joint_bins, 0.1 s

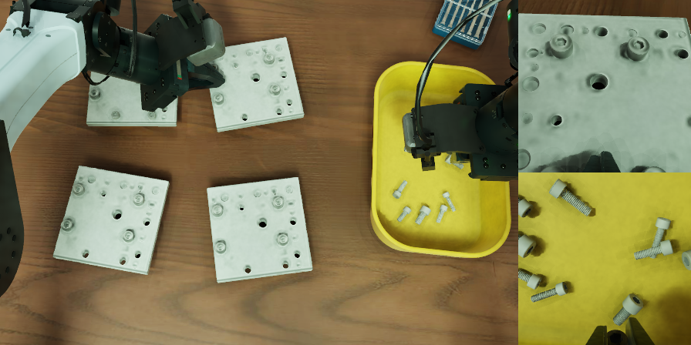R joints -1 112 83 -60 -8 -94, 371 -247 77, 1 9 -100, 100 1 1, 9. L joints -10 137 102 -38 50 65, 477 52 51, 8 -77 -63, -99 -14 5, 0. Camera 142 4 712, 30 -2 -95, 0 -100 2

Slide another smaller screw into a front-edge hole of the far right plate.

130 127 130 129 120 140 5 128 129 128 128 128 128 0
